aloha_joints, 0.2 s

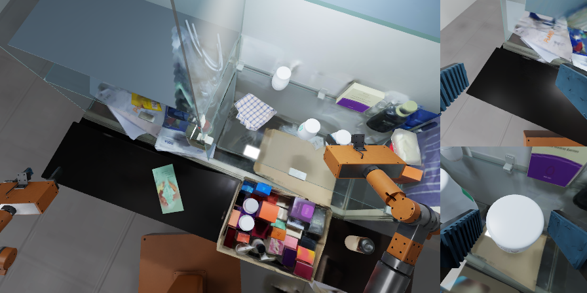R joints 112 -73 -67 -78 25 64 -27, 588 -540 366, 71 -2 -71, -3 -100 0, 66. L joints -81 -88 103 -100 14 45 -20, 530 386 276, 74 1 -67, 1 -100 0, 88. Torso joints 457. Base. Camera 386 -175 1069, 26 -1 -97, -3 -100 0
[-1.419, -1.531, 1.799, -1.748, 0.246, 0.791, -0.340, 1.00, 1.957, -1.277, -1.161, -1.364, 0.438, 1.118, -0.474, 0.75, 0.457, 0.000, 0.000, 0.000]

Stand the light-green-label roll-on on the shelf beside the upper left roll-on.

[-1.419, -1.531, 1.799, -1.748, 0.246, 0.791, -0.340, 1.00, 1.957, -1.277, -1.159, -1.400, 0.437, 1.159, -0.457, 0.75, 0.457, 0.000, 0.000, 0.000]
